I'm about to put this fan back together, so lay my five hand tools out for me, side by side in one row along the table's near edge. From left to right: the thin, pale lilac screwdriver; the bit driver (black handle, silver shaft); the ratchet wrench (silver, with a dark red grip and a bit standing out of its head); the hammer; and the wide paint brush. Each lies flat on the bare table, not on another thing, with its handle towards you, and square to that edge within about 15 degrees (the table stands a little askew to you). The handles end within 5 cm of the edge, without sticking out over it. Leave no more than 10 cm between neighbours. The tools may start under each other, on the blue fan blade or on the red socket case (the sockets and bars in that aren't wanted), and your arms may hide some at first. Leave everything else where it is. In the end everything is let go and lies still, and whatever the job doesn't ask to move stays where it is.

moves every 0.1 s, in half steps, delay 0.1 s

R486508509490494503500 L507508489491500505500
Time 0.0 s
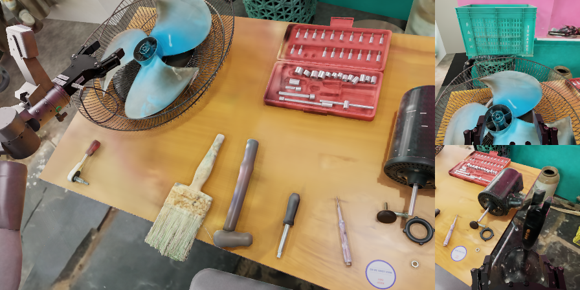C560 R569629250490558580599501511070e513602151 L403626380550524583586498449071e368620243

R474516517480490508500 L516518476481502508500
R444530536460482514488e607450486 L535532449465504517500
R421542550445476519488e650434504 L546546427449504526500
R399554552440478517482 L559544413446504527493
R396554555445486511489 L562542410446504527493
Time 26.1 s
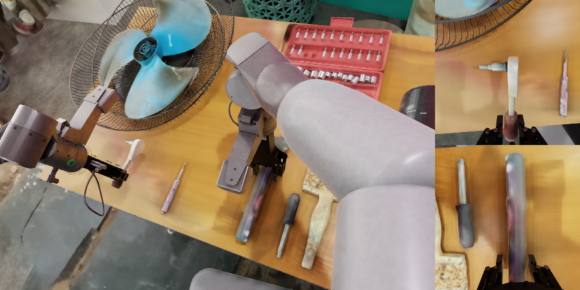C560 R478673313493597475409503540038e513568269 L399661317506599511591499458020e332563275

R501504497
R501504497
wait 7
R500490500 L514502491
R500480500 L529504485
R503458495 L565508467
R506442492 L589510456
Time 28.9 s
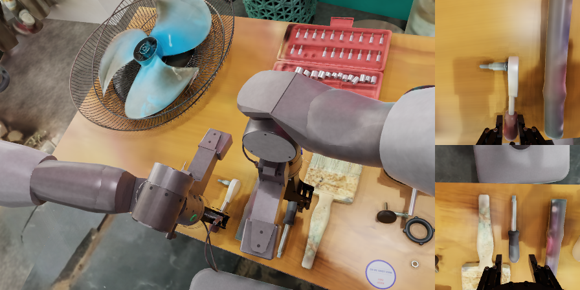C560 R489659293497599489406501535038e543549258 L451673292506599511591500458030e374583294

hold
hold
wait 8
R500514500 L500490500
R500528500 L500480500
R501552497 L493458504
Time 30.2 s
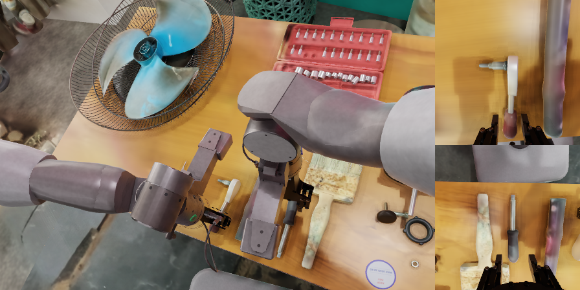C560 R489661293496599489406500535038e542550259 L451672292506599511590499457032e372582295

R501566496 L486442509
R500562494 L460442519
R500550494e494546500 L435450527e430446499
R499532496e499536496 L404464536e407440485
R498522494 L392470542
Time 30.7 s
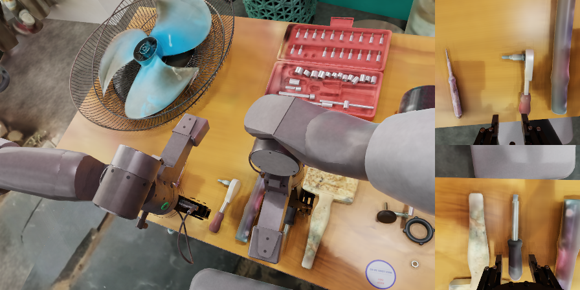C560 R488673293496599489406500535038e540558260 L440660296507599511590499457032e360573293

R501510497498502501462 L381474541
R501506497498500501462 L383474541
R499502498500500500475 L383474541
R499502498500500500480 L383474541
R499502498500500500480 L390476536
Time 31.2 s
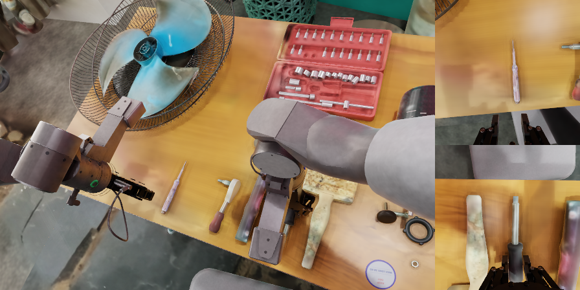C560 R489674293496599489406500535021e540560260 L411654305506599511590499457032e337562280

R499502498500500500480 L396476535
L425482528
L448488520
R499496498 L476494510
R499488498 L487496506
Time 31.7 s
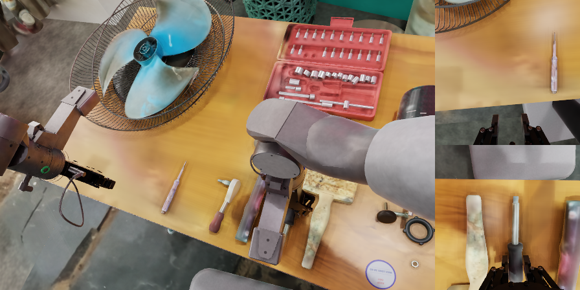C560 R489674293496599489406500535021e541559259 L395650310506599511591499458032e327556268

R500466500 L497498503
R501444504 L497498503
R500444508 L497500503
R502454508 L497500503
R501474504e508494493
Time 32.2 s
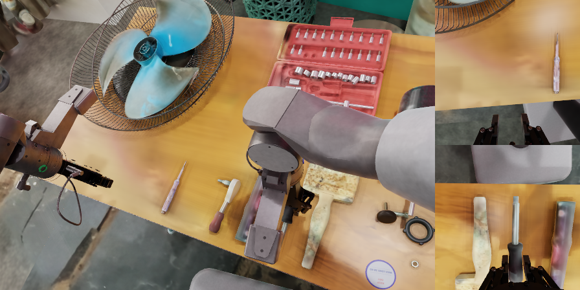C560 R489665292496599489406500535021e543555258 L395650311506599511591499458032e326556268

R501488504e505502496
hold
hold
hold
R492496500497514499490
R485494500497526499490
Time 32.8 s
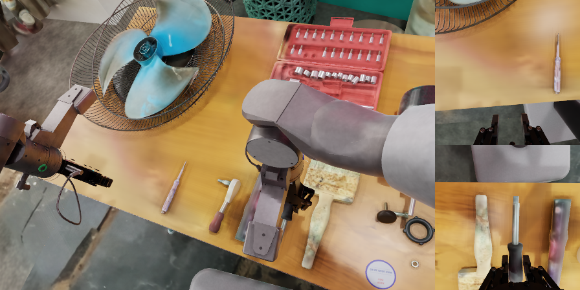C560 R488663293496599488408501539021e544555258 L395650311506599511591499458032e326556268

R468492504497554499490
R455490504497578497490
R444492501495588497490
R439494500496592499490
R437496501496594501490
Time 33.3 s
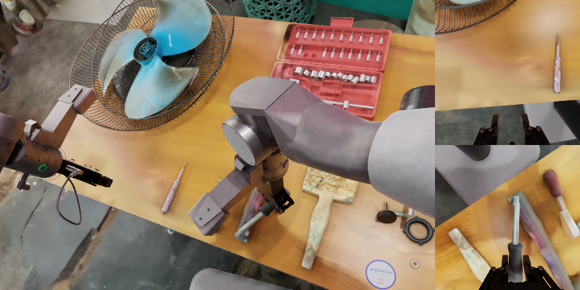C560 R478661294491599491455504589021e542561257 L395650311506599511591499458032e326556268

R437498501494594502490
R435502499494594502490e486590483
R431504501495594504490e478620471
R425506494496594508490
R425506494496594508490
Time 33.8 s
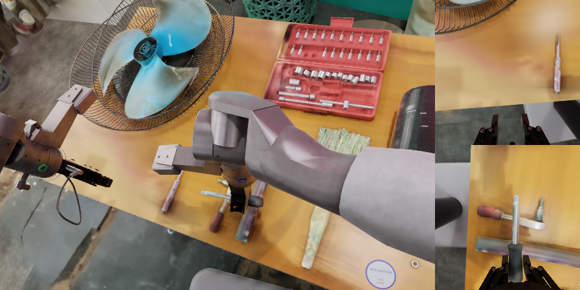C560 R463662296484599498534508594021e539576255 L395650311506599511591499458032e326556268

R435504508497612499490e456528514
R436506509494636494490e442536516
R430512503489660491490e422546520
R432518492481680487490e402556520
R443530480471696482490e378568517
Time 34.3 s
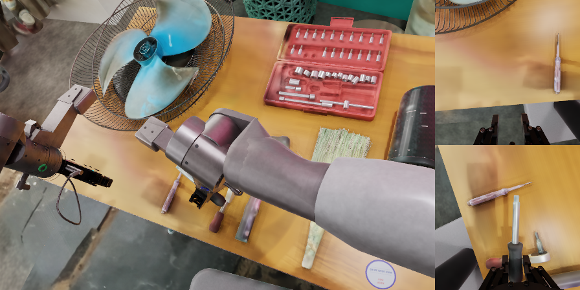C560 R446660305472595516573510568021e531582257 L395650311506599511591499458032e326556268

R453544462461706481490e355576512
R466564444454688481490e352568510
R467578427453658485490e359554504
R474574431465602488490e397538499
R479558454481546493490e439526492
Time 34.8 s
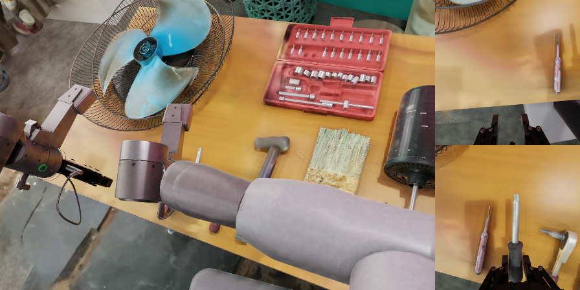C560 R437670303497598517594509468021e514591258 L395650311506599511591499458032e326556268

R491532484493510498490
R497514499
R496504501500500500514
R496502499500498500514
R498500501500498500512
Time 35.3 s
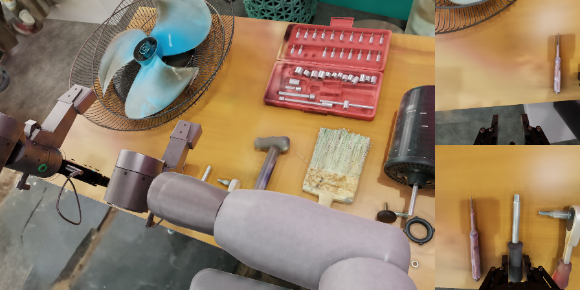C560 R437674301499599515593507463031e507594257 L395650311506599511591499458032e326556268

hold
hold
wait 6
R500486500
R502474499
R513452496501500504500
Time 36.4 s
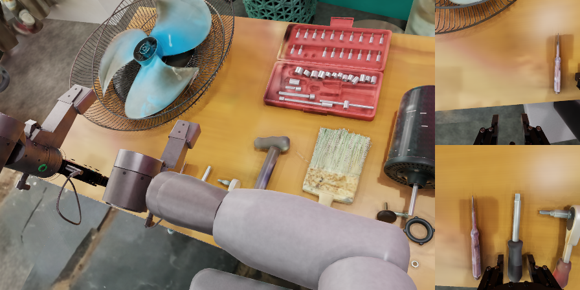C560 R436672300499599514593506464033e511593257 L395650311506599511591499458032e326556268

R529440493500500508500
R569446487503500516500
R597460476505500522500
R625472465502500520500
R628472460499500517500
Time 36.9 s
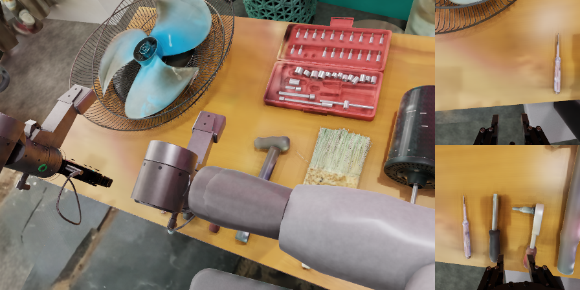C560 R452660295484597516592521466033e533588251 L395650311506599511591499458032e326556268

R634472458499502509500e624482401
R632470459e606476398
R629468456501502496500
R629464456501502489500
R622460460500502481500
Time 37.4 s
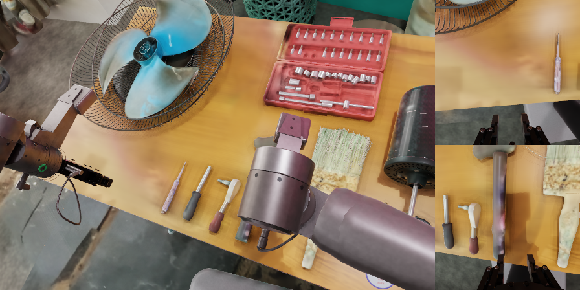C560 R484653284483597515592521466033e558581230 L395650311506599511591499458032e326556268

R619458465501504475500
R585466476500504479500
R557476482500502485500
R525488492500500494500
R510496497
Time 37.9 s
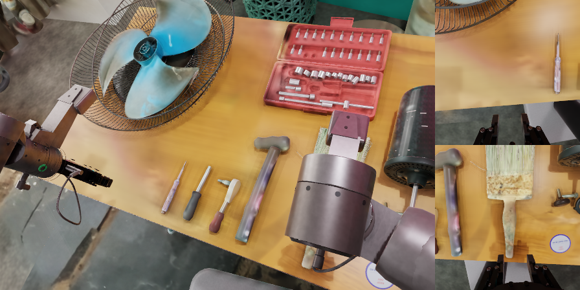C560 R503646279498599515593507464033e566573221 L395650311506599511591499458032e326556268

hold
hold
hold
hold
hold
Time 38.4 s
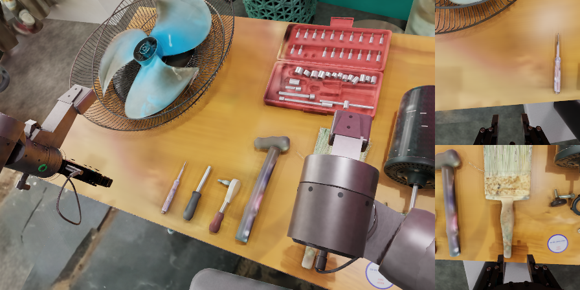C560 R503646279498599515593507464033e566573220 L395650311506599511591499458032e326556268

hold
hold
hold
hold
hold
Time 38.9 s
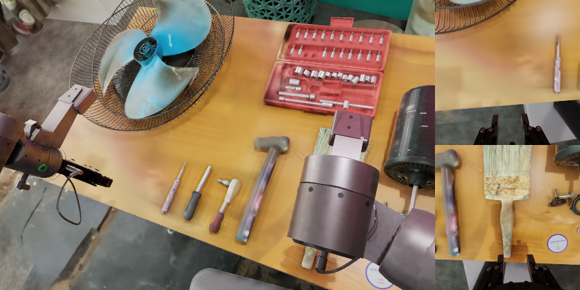C560 R503646279498599515593507464033e566573220 L395650311506599511591499458032e326556268

hold
hold
hold
hold
hold
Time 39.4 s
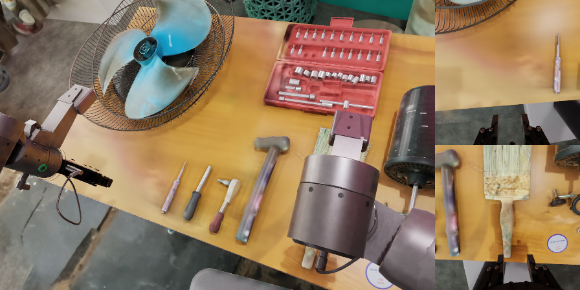C560 R503646279498599515593507464033e566572220 L395650311506599511591499458032e326556268

done
